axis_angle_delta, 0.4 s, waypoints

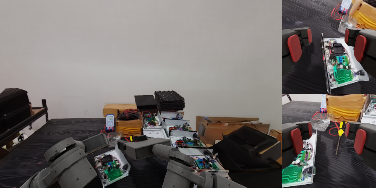R 801 63 110, 78 42 -45, 44 -89 -7, 106. L 719 250 118, 77 15 -62, 35 -91 22, 106. Base. Camera 116 1 606, 96 1 -28, 2 -100 3

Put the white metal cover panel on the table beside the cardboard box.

right position: -0.4 -9.7 6.9; rotation: -0.17 -0.68 -0.71 5.4
left position: 0.0 0.0 0.0; rotation: -0.77 -0.03 0.64 0.1
base: 0.0 0.0 0.2
